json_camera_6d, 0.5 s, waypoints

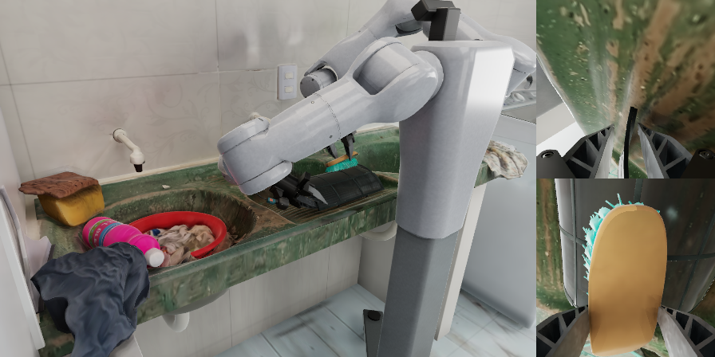R 242 -66 1152, 35 88 32, -65 -1 76, 47. L 149 67 983, 88 43 17, -42 57 71, 20. Camera 454, 0 -93 -38
{"right": {"position": [0.242, -0.066, 1.152], "rotation": [-0.670, 0.474, -0.571, -0.653, -0.010, 0.757], "gripper": 0.047}, "left": {"position": [0.149, 0.067, 0.983], "rotation": [-0.209, 0.700, -0.683, -0.416, 0.568, 0.710], "gripper": 0.020}}

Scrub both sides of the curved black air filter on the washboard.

{"right": {"position": [0.242, -0.066, 1.152], "rotation": [-0.670, 0.474, -0.571, -0.653, -0.010, 0.758], "gripper": 0.012}, "left": {"position": [0.120, 0.048, 0.976], "rotation": [-0.209, 0.702, -0.681, -0.417, 0.566, 0.711], "gripper": 0.023}}
